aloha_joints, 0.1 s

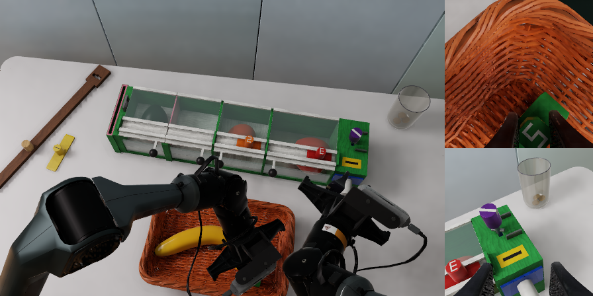R joints 54 91 -32 96 -63 -33, 314 -233 189, 82 -36 -44, -46 -88 -13, 36. L joints -50 132 -81 -35 51 108, 169 -82 45, -38 -33 -87, -67 74 1, 17. Camera 20 -35 939, 41 5 -91, 12 -99 0
[-0.868, 2.305, -1.412, -0.614, 0.889, 1.884, 0.17, 0.936, 1.581, -0.557, 1.680, -1.106, -0.584, 0.36]

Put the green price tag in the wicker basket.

[-0.870, 2.318, -1.412, -0.613, 0.877, 1.888, 0.10, 0.936, 1.581, -0.557, 1.680, -1.106, -0.584, 0.37]
